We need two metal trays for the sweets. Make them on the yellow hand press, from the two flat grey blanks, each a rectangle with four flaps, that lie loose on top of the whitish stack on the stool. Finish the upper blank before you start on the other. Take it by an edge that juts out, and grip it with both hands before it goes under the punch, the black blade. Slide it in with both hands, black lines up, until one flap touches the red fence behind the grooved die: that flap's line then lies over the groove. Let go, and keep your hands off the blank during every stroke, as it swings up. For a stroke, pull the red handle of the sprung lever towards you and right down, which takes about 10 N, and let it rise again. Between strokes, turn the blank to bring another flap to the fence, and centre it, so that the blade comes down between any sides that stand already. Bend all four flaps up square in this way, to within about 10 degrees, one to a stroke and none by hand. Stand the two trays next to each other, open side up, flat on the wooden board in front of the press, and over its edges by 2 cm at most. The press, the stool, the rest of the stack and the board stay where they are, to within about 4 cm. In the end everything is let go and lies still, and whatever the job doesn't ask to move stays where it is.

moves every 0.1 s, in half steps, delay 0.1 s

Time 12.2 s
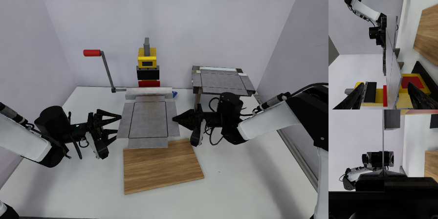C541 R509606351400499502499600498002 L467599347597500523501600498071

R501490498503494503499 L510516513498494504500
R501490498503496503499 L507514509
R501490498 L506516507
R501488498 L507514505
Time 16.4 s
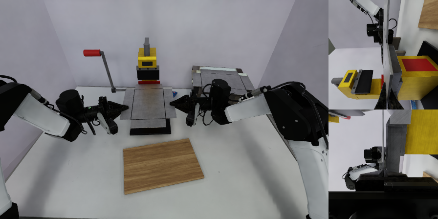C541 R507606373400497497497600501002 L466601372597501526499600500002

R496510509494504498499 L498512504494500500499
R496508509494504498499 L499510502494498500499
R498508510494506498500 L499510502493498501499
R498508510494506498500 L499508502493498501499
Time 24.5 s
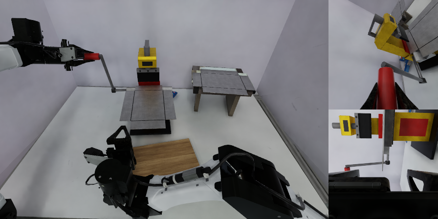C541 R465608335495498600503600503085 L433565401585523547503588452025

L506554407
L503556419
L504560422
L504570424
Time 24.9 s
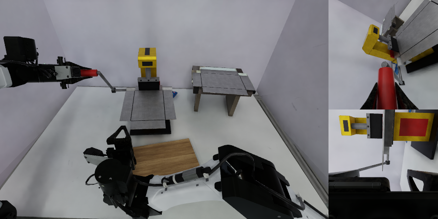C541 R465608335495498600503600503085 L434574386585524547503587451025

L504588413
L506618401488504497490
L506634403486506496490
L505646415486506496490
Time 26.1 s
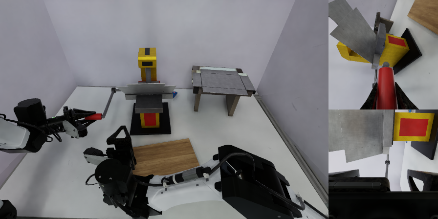C541 R465608335495498600503600503085 L435607367587512548502596472026

L498616478448494500490
L498616478445492501490
L498620478442492500490
L498620478441492502490
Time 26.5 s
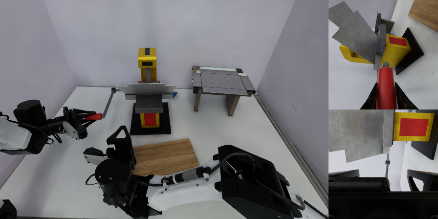C541 R465608335495497600503600503085 L435607367587510548502597476026

L498622478439492501490
L498622478439492501490
L498622478439492501490
L498622478439492501490
L498622478439492501490
L498622478439492501490
L498622478439492501490
L498622478439492501490
L500500500500500500490
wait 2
L500508500
L500508500
L499504491463496500490
L500498485431490500490
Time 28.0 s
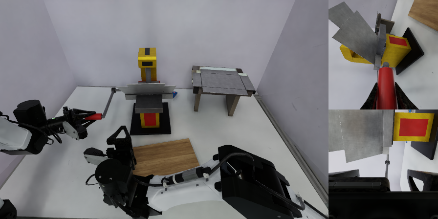C541 R465608335495498600503600503085 L435607367587510548502597476025

L500452496435492501490
L497418507448494500490
L497416523460498498490
L496424531464502498490
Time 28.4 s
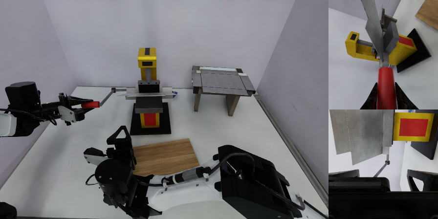C541 R465608335495497600503600503085 L435593371584519551503592462026

L496416550471504497490
L494404571479504498490
L494412588484504498490
L493424596486506498490
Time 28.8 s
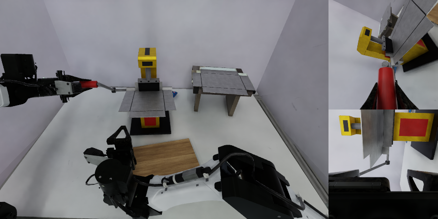C541 R465608335495497600503600503085 L434578381583523550503589454026

L494442599488506497490
L494456599488506497490
L494474586490506498490
L495488574488506497490
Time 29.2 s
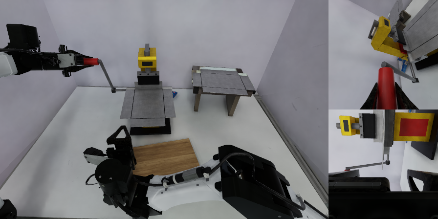C541 R465608335495497600503600503085 L433567397583523550503588453026

R507500514 L497500549490506498490
R515500528500504500500 L498506532490506498490
R526500547500510500500 L499510513492506499490
R536500569502514501500 L500512504493506497490
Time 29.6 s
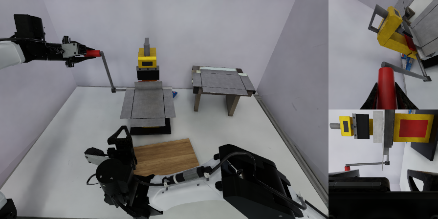C541 R466608336495498600503600503085 L432564407583525550503587451026

R541500578502516501500 L499512502494506498490
R541500573500514500500 L500512500496506498490
R530504553500510500500 L500512500496506498490
R517506533500506500500 L500514500496506498490
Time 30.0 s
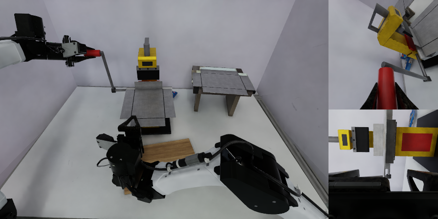C541 R472607348504497600503600503085 L432564408583525549504587450026

R506504516 L500512500496506498490
R501504507 L500512500496506498490
R497504503 L501512498496504498490
R497504501 L501512498
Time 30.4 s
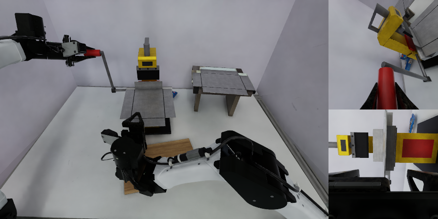C541 R474607351507497600503600503085 L432563408584525548504586449026

R496504500 L501512498
R496504500 L501512498
R496504500 L500512500
R497504501 L500512500
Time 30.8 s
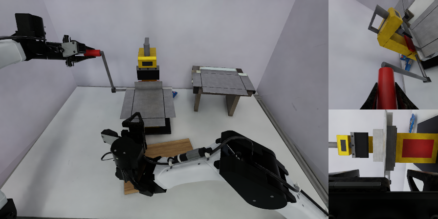C541 R474607351507497600503600503085 L432564408585524547503586449026

R497504501 L500512500
R497504501 L500510500
R497504501 L500510500
R496504500 L500510500
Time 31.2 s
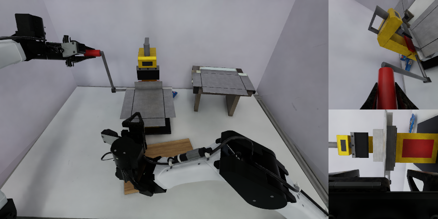C541 R474607351507497600503600503085 L432563408585524547503586450026

R496504500 L500510500
R497504501 L500510500
R497504501 L500510500
R498504499 L499508502
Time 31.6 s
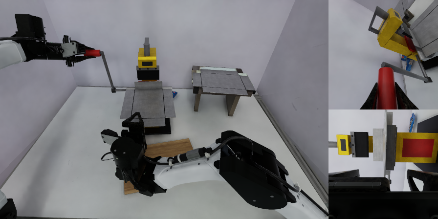C541 R474607351506497600503600503085 L432563408585523547503587451026

R498504499 L499508502
R498504499498500499460 L499508502496498500540
R499504502498500499460 L499508502496498500540
R499504502498500499460 L499508502496498500540
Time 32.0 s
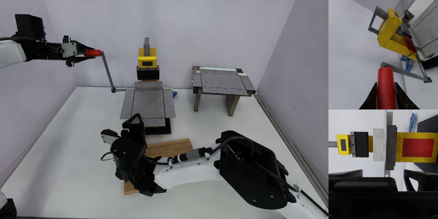C541 R474607351506497600503600503073 L432564408585524547503587451027

R500504500499500497460 L500478506508498501535
R498502499499500497460 L500460504514498502530
R500502500501500498478 L501460503515500500518
L501458503515500500500
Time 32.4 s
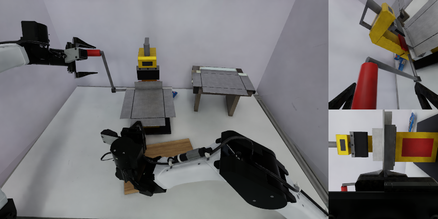C541 R474607351506497600502600503002 L432571407585528545503582442094

L501458503515500500500
L502460501515500500500
R500494496 L493462495513500499500
R500486494 L488466488509500499500
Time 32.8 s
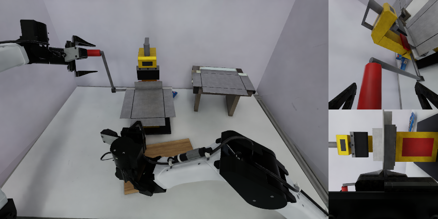C541 R474607351506497600502600503002 L432569408584527546503584446095

R503474482 L469468476
R506458470502502501499 L454466466
R513446449500500504500 L445470455
R515432428501498507500 L447474445501506498500
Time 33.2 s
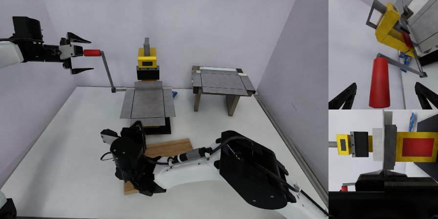C541 R474607351506497600502600503002 L428566408583526549504586448095

R528422412504488512499 L474494437505514498500
R540416408506478518499 L500516431508520497500
R559416420506462522499 L533548425512526496500
R570412436507450529499 L555564425519528497500
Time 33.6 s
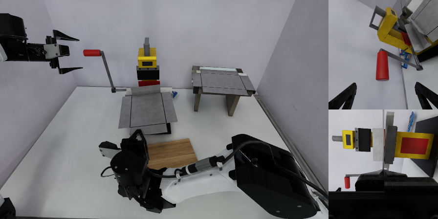C541 R477606338498498600508600502002 L421563401584524549503588452095

R573414459507436531499 L566568425528530496500
R568418472508428534499 L573562424534532497500
R560426490508422534499 L575554423538534496500
R557434504508420534499 L569550422540532497500
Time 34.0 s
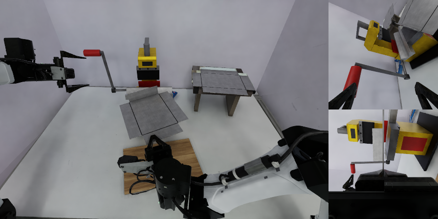C541 R490603330469500595509600503002 L429576391589520542499591458095

R551436517509418532499 L563550420540530497500
R546434519510414532499 L560554419538528498500
R537428522513410531499 L560554417536528497500
R530434521515406528499 L560556417536528497500
